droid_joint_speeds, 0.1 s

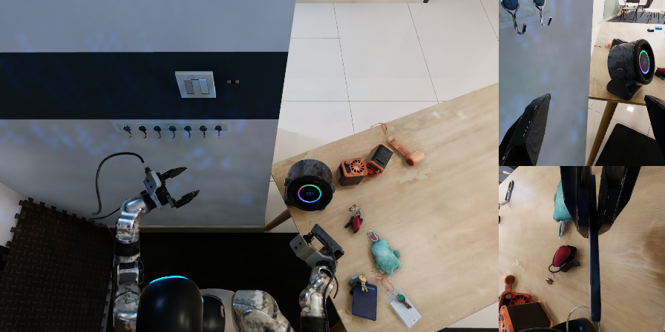R joints 42 -35 -34 -39 -15 33 32, 154 -384 106, 68 -39 -63, -32 61 -72, 6. L joints -49 24 -1 -2 -26 41 -52, 360 -1 243, 38 -93 -1, -93 -38 2, 79. Camera -56 -124 1121, 45 -5 -89, -13 -99 -1

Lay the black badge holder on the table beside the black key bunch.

[-0.79, -0.61, 0.84, 0.58, -0.42, 0.84, -0.01, 1.00, 0.00, 0.00, 0.00, 0.00, 0.00, 0.00, 0.00, 0.00]
